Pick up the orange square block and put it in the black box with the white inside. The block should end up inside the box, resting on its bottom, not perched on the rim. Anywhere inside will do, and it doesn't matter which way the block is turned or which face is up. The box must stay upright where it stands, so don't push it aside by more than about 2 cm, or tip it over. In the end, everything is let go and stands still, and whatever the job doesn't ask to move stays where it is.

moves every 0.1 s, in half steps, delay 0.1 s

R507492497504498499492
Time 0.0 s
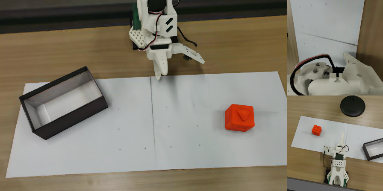C566 R503601299503584446493554584114

R516480493505494497492
R525472491508494494487
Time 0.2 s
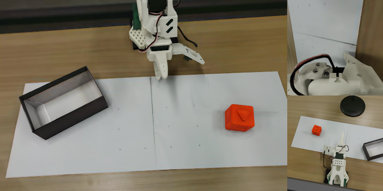C566 R504601299504586449493551586110

R529468488508494492491
R532466487510494492487
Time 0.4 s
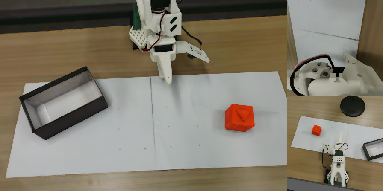C566 R507599299507588454493547588100

R536468486512494494491
R536472486512494494487
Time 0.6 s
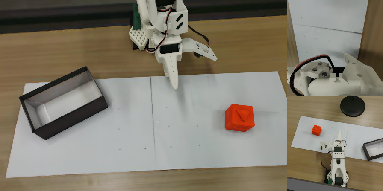C566 R509597298509590458493543590095

R534474485509494496491
R532478487507496495486
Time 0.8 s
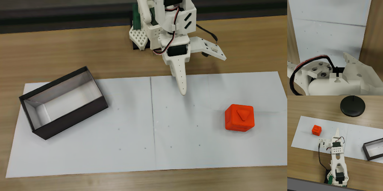C566 R512594296511592462493539592088

R529480488507498497491
R526484492507498497491
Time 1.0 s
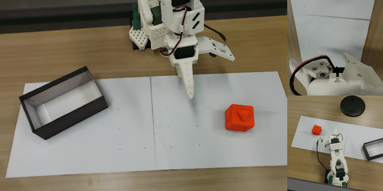C566 R516593295512593466493535594078

R523486491505498497495
R516488493
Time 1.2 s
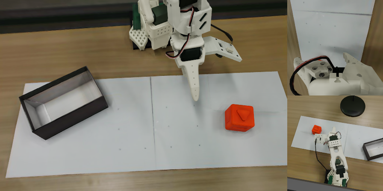C566 R517592294512594468493533594075

R513490495
R515490495502498498500
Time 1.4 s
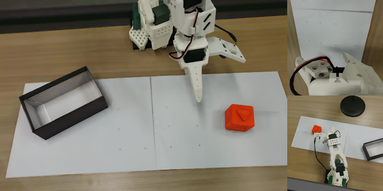C566 R518592294512594469493532595073

R513490495
R515490495
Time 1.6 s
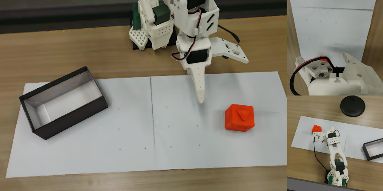C566 R519591293512595471493530595073

R518490494500498498500
R512490492
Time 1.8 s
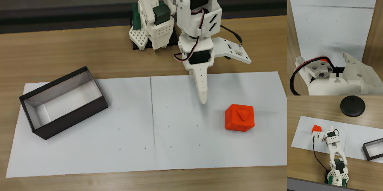C566 R520591293512595472493529595073

R503492495497500497500
R501492496
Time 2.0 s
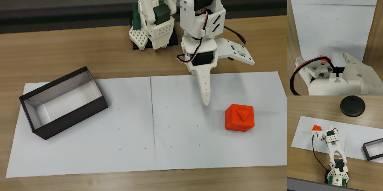C566 R521591293512595472493529596073

R503494497
R505494497
R504494499
R504492499
R505492497
R505492497
R504494499
R502494498
R502494498
R504492499
R504492499
R505492497
R505494497
R504494499
R502494498
R502494498
R504494499
R504492499
R505492497
R505494497
R502494498
R502494498
R502494498
R504492499
R525490489504500499500
R545488481513504499500
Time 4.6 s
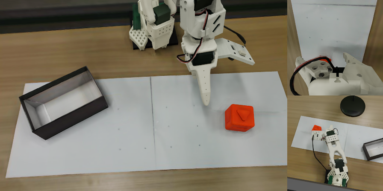C566 R521591292512596473494528596073

R556490478514504501500
R558494478514506501500
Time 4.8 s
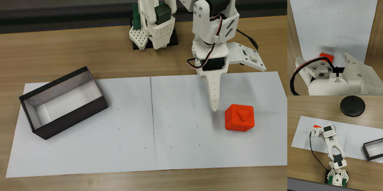C566 R526590290511597478497522597073

R554496479514508503500
R550498480512508503500
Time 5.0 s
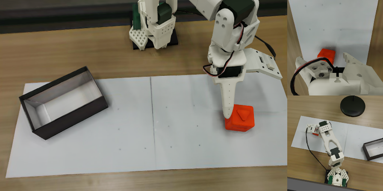C566 R531590288509598484501516599073

R547500484508506502500
R544502485508506502500
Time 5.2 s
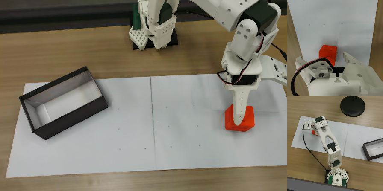C566 R535591286506599489504511599073

R542520485504514499500
R545538483499520496500
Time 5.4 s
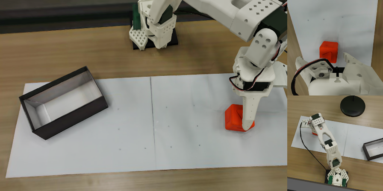C566 R539593284504600492509508599073

R528548492504510501500
R513548499510498508500
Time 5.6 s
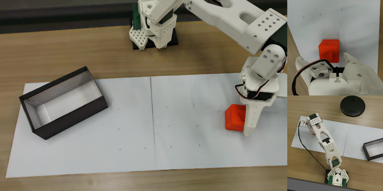C566 R542598283503600494516506599073

R506536499510498510500
R506526499508498508500
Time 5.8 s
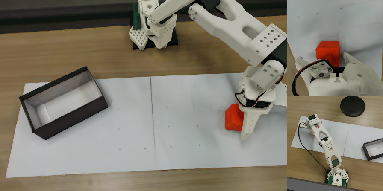C566 R543604283498600499516501599073

R506510493500498500460
R505498485493498494460
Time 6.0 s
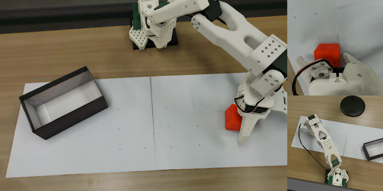C566 R543606283496600501516499599068

R505492489493496494463
R505492495497496497480
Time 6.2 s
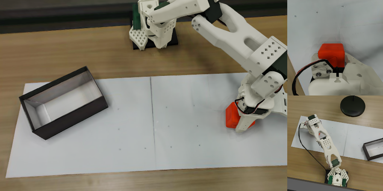C566 R543606282498600500516501599046

R505478495493496494480
R507462495490496492480
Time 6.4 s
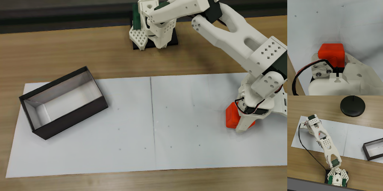C566 R543606282498600499516501599046

R505450495485494486490
R502448498484492488490
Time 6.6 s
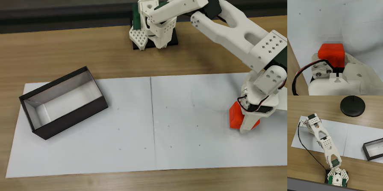C566 R544602281501600495516504599046

R498448498488494491490
R494448499490494492490
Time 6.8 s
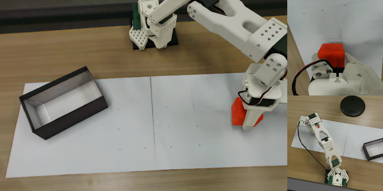C566 R543597281505600491514508599046

R496466499493496494490
R500482498497496497490
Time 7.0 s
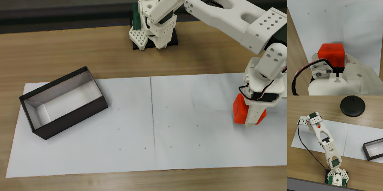C566 R543594281507599489514510599046

R502494500
R502494498
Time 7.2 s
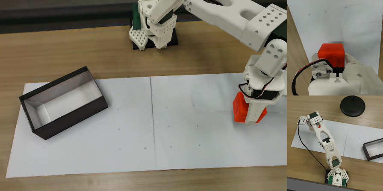C566 R542593282506599490514509599046

R502490498497498497490
R502492498
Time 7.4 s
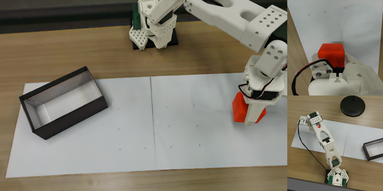C566 R542593282506599490514509599046

R504492499
R504494499
R502492498
R502492498
R504492499
R504492499
R504492499
R502492498
R502492498
R504492499497496497490
R504492499
R504492499
R502492498
R502492498
R502494498
R502492498
R504492499
R504492499
R502492498
R502490498
R504490499
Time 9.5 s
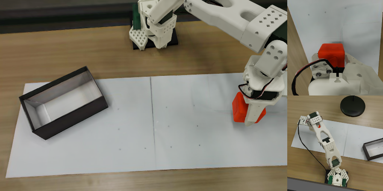C566 R542594282506599490514509599046

R492470498491498494490
R478452499486500491490
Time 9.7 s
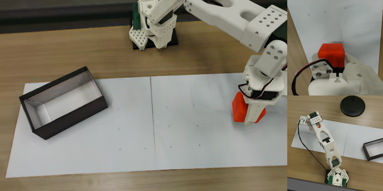C566 R542593282506599490514509599046

R464448498484504490490
R455458500485506493490
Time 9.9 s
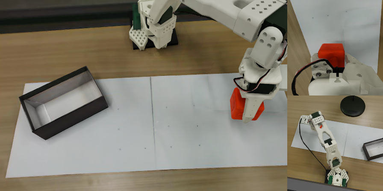C566 R539588282509599486516513598046

R444468502491512496490
R438474504496514501490
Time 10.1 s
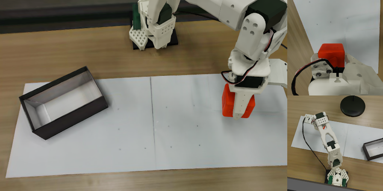C566 R533585282509598482520516597046

R434482504498516502490
R434488504498518502490
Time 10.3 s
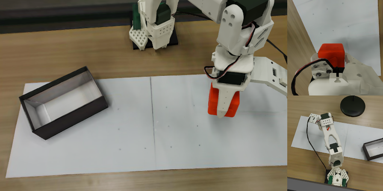C566 R527583282508598481527516595046

R434490504498522502490
R434490504498524502490
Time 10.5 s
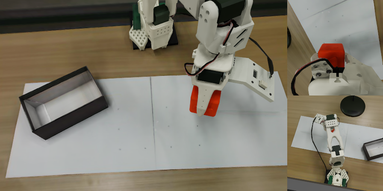C566 R519583282505598481535516592046

R433492505496524501490
R433494505496524501490
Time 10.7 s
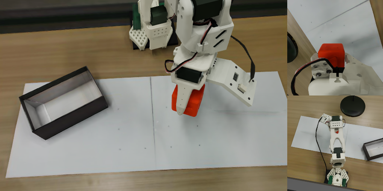C566 R512583282503598481544516589046

R434494504496526501490
R434492502496526501490
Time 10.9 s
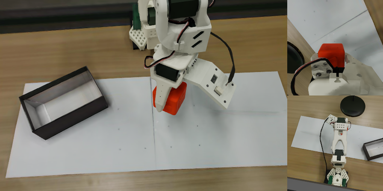C566 R503583284499598481555516582046

R432492501495528503490
R432492501495528503490
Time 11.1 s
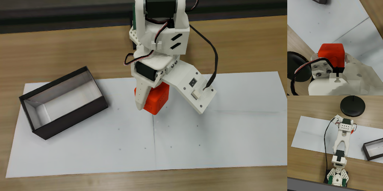C566 R497583284497598481562516577046

R434492502495526503490
R434492502495528503490
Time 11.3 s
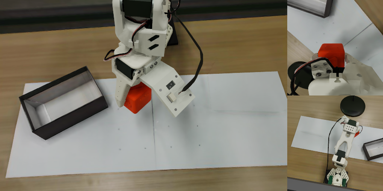C566 R490583285495598482570516570046

R432492501495526503490
R431490499493524505490
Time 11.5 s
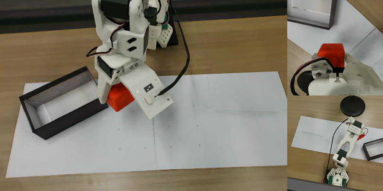C566 R483583286492598484577516561046

R430492501493522505490
R432492501494522507490
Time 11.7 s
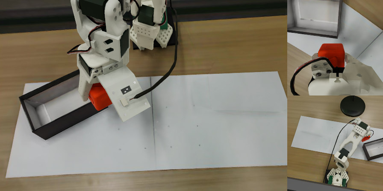C566 R476583286490598484583517553046

R432494501495520505490
R430496501495518505490
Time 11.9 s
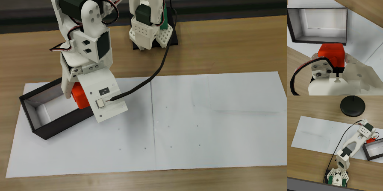C566 R469583287488598484587518546046

R432504501497516505490
R436510502497512505490
